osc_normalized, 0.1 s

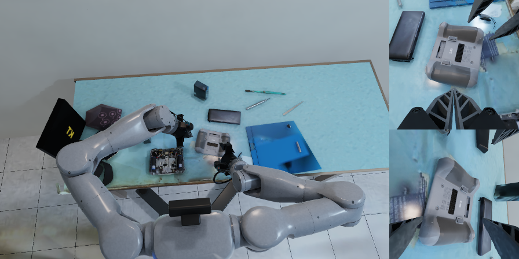R 343 -145 65, 69 28 -67, 70 -5 71, 77. L 413 -18 95, 1 -50 -86, -100 6 -5, 0. Camera -14 -10 1219, 38 -3 -93, -8 -100 -1

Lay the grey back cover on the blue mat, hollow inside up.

[0.009, 0.050, -0.010, 0.045, -0.064, -0.023, -0.89, 0.074, -0.153, -0.040, 0.030, 0.015, -0.093, 1.00]
